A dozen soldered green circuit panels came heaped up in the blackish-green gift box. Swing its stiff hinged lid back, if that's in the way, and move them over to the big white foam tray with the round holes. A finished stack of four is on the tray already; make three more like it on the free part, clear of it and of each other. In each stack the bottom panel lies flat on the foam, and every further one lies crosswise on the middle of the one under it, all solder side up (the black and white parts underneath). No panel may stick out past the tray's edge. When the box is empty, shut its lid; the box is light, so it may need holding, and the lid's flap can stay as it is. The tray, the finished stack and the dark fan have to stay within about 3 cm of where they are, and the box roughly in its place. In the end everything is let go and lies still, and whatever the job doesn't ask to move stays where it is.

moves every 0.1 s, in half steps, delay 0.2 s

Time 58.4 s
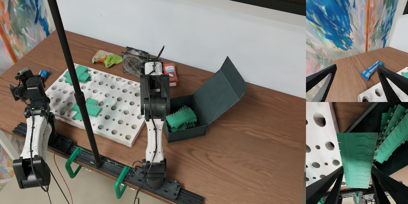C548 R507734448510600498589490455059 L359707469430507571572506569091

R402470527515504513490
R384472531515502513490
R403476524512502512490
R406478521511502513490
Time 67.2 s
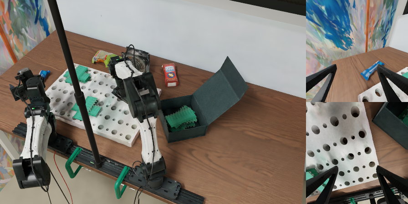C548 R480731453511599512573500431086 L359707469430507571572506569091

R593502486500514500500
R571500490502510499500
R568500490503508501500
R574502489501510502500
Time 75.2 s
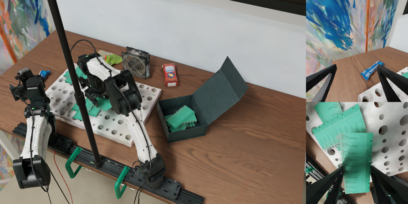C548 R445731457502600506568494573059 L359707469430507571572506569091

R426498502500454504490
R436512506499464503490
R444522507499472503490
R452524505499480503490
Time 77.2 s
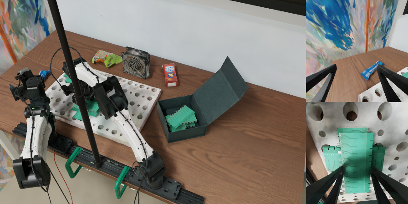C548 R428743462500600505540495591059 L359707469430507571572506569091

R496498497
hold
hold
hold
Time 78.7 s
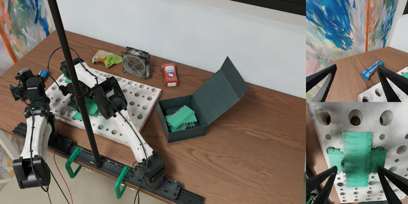C548 R426742461499600505539496592090 L359707469430507571572506569091

R504456509504504503500
R516460506501508502500
R521470503501512502500
R525474506504516503500
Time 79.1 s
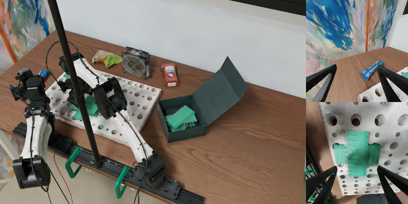C548 R426734460499600505539496592090 L359707469430507571572506569091

R534476506504522503500
R539468508505524506500
R540460510508526507500
R544458508508526507500
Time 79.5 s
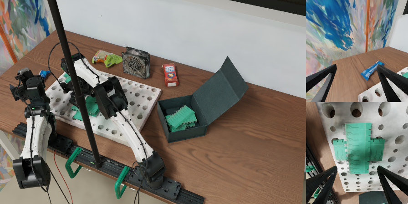C548 R429735459502600501542498591090 L359707469430507571572506569091

R547464506507528505500
R553468504507530505500
R562470504507536505500
R570468502507540505500
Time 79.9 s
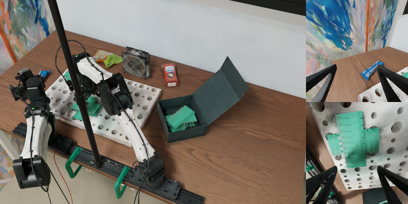C548 R436734458502600502552497585090 L359707469430507571572506569091

R580468501507546505500
R588468498507550505500
R592470498507552505500
R594472497507554505500
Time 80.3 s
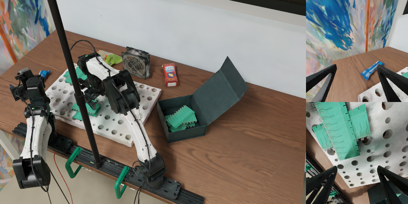C548 R447734457502600502566497575090 L359707469430507571572506569091

R571476499506542504500
R570478498506542504500
R573480496508544503500
R567478497508540503500
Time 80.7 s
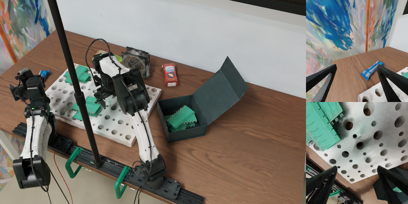C548 R460732456502600502581497558090 L359707469430507571572506569091

R573476500508542503495
R579478498508544503495
R568480498508538503500
R572480499508542503500
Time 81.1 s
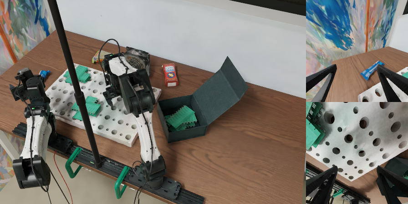C548 R471732455502600502591497542087 L359707469430507571572506569091

R576480497510544502500
R567482497508538503500
R572482497510540502500
R577482494509544500500
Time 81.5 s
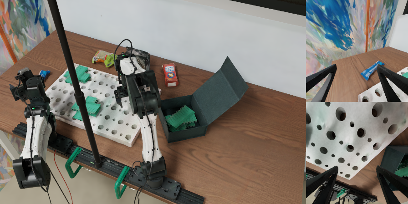C548 R482732453502600502597498523086 L359707469430507571572506569091

R568484494507538501500
R573482496507542501500
R579484493507544501500
R568484494509538500500
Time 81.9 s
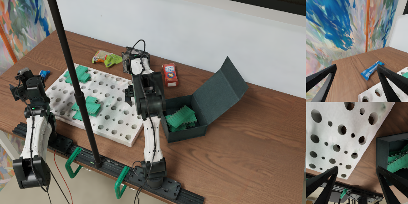C548 R493731452502600502600498505086 L359707469430507571572506569091

R571484495509540500500
R577484494509542500500
R568486494508538498500
R572486492508540498495
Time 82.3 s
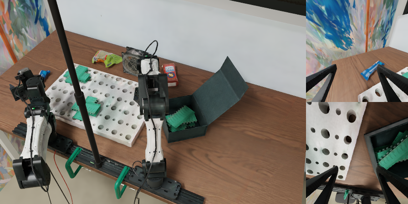C548 R503731451502600502599498486086 L359707469430507571572506569091

R578484491508542498495
R570484493508538498500
R573484491508540498500
R577484490508542498500
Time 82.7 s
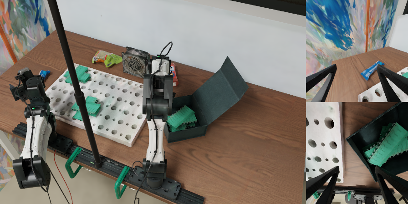C548 R515731450502600502594499467081 L359707469430507571572506569091

R569484491508536498500
R573492494508540498500
R575498495510542497500
R566500495507538497500
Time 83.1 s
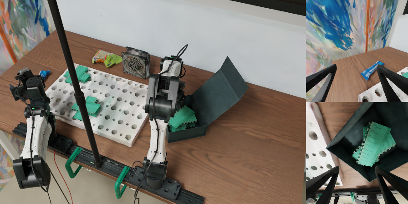C548 R525731448502600502587499450081 L359707469430507571572506569091

R552526493504532498500
R537546493502526499500
R532558489500524500500
R524552486496520500500
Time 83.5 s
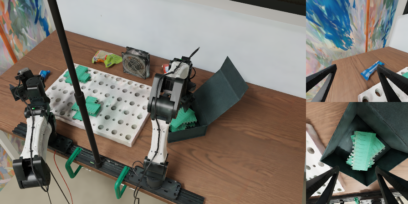C548 R534732449504600507578502437081 L359707469430507571572506569091

R516542488496514500500
R514536491497510499500
R511534490497510499500
R511532490497508499500
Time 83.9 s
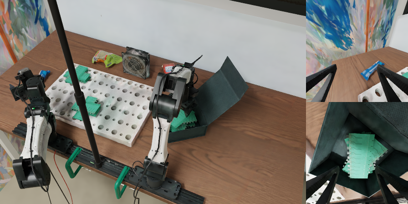C548 R537739449503600506574502432081 L359707469430507571572506569091

R511528490497508499500
R511526490497508499500
R511526490499508498500
R511526490499508498500
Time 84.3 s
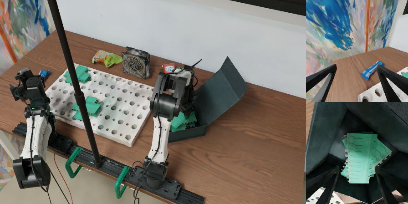C548 R537743449503600506573502432081 L359707469430507571572506569091

R510522489497508499500
R510516489497508499500
R511510490497508499500
R510508493497508499500
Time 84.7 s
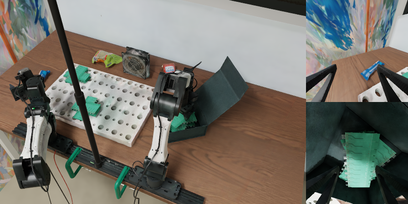C548 R537746448504600506573502432081 L359707469430507571572506569091

R510508493499508498500
R512508492499508498500
R510506493
R506504495
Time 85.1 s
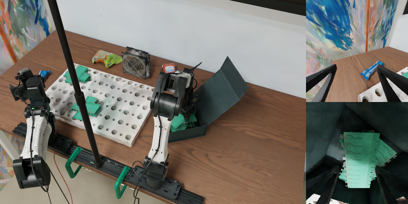C548 R537747448503600506572502431081 L359707469430507571572506569091

R505504496
R505504496
R503502496
R503502496
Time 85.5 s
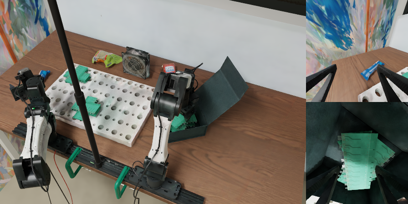C548 R538747448504600506571502429081 L359707469430507571572506569091

R503502496
hold
hold
hold
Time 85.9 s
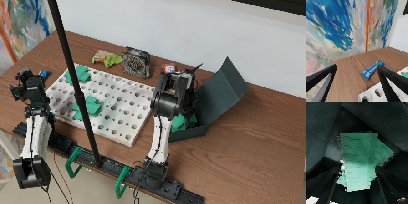C548 R538747448504600506570501429081 L359707469430507571572506569091

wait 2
R500482500
R500462500501498502500
R505464502510500506500
R511464515523502511500
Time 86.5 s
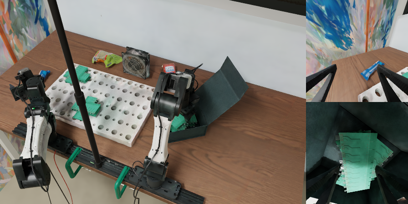C548 R538747446504600504570500429081 L359707469430507571572506569091

R507472519524500508500
R495480518519496507500
R485488516514492506500
R486490518513492505500
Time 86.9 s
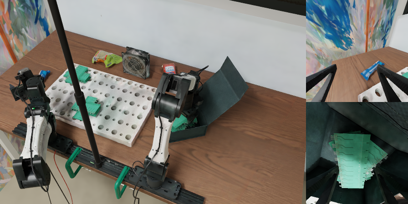C548 R541747445502600506567503426081 L359707469430507571572506569091

R486492518513494505500
R486490518511494504500
R487488515511494504500
R487486515511494504500
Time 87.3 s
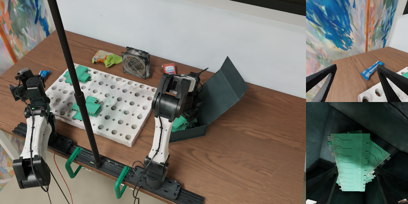C548 R541748445501600507568504426081 L359707469430507571572506569091

R487486515509494505500
R487486515509494505500
R488486517509494505500
R487486515509494505500
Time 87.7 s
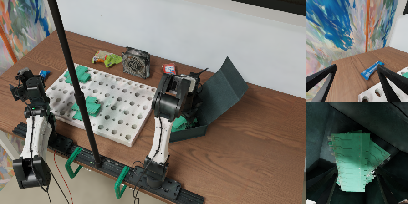C548 R541748445501600508568505426081 L359707469430507571572506569091

R488486512508496503500
R494488510505496502500
R498490505
R502492504
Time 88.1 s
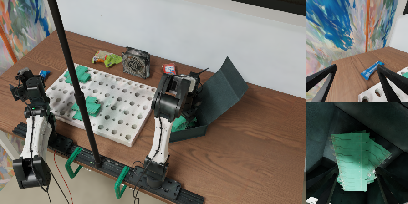C548 R540748446499599510569508428081 L359707469430507571572506569091

R501494502
R503494501
R503496501
hold
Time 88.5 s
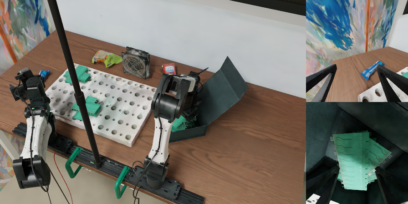C548 R539747447498599512569509428081 L359707469430507571572506569091

hold
hold
hold
R504498503
R502498504
R502498504
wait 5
R500484500
R500468500496498497500
R495472509494494492500
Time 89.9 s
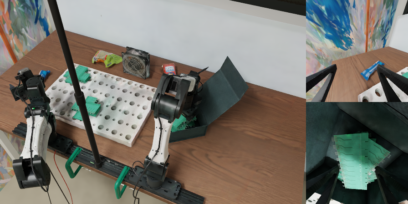C548 R539747447499599512569510428081 L359707469430507571572506569091

R493486519493490486500
R495498513491492486500
R501514502491496491500
R505528493493500495500
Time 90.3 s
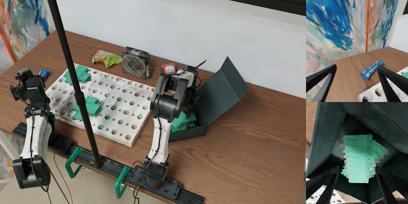C548 R538742449501599510572507431081 L359707469430507571572506569091

R504536489492502497500
R501542488491500500500
R498548483489500501500
R497548479487502502500
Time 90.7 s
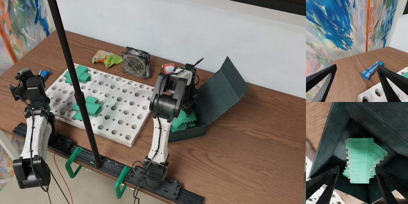C548 R538741451504599511573505432081 L359707469430507571572506569091

R496544478487502502500
R497540479489502501500
R497538479489500501500
R497536479487500502500
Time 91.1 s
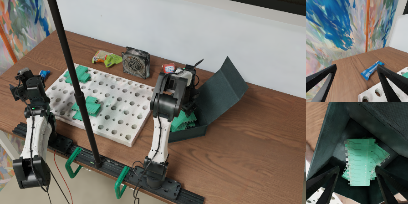C548 R538743451504599511573505432081 L359707469430507571572506569091

R497534479487500502500
R497534479489502501500
R498528481491502500500
R499516489
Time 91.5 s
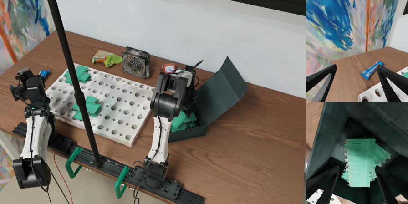C548 R538744450503599510573504432081 L359707469430507571572506569091

R499506498
R499504498
R499504498
hold
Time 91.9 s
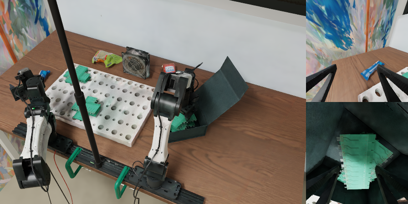C548 R538747449504600507573502432081 L359707469430507571572506569091

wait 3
R497504499
R497504499
hold
hold
R498502501499498503467
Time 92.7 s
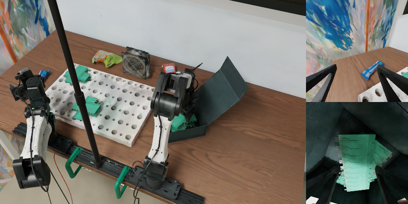C548 R538747448504600507573501431081 L359707469430507571572506569091

R498502501499498503467
R493502503501498506485
R490500507503498505490
R490500507503498505490
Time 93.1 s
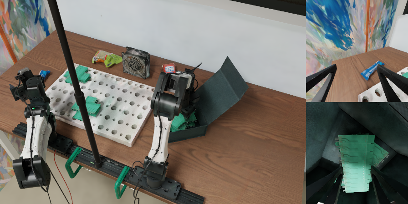C548 R539747448507600505573498431059 L359707469430507571572506569091

R492500506503498505490
R492472506503498505490
R492444506503498505490
R476408518504498505490
R471378536510498497490
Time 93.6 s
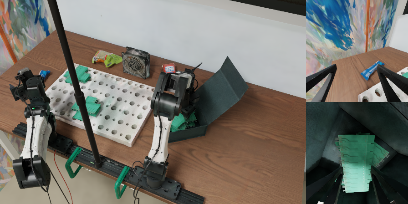C548 R539747447507600505573498431059 L359707469430507571572506569091

R456392552516496492490
R445418555518496491490
R438438547515496490490
R437450544514496491490
